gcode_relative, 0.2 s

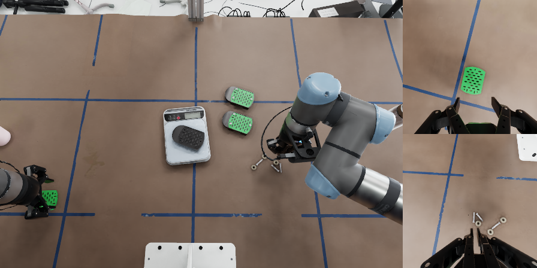R 388 -290 41, -22 -3 -98, -9 100 -1, 13. L 260 428 37, 0 0 -100, 97 25 0, 78. Camera 192 -21 786, 33 -1 -94, 0 -100 1

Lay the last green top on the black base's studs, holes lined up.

T1 G91 G1 X0.0 Y0.0 Z0.0 A0.0 B-0.2 C0.4 S13.0
T2 G91 G1 X-3.1 Y6.2 Z-0.1 A0.0 B0.0 C-2.2 S77.6
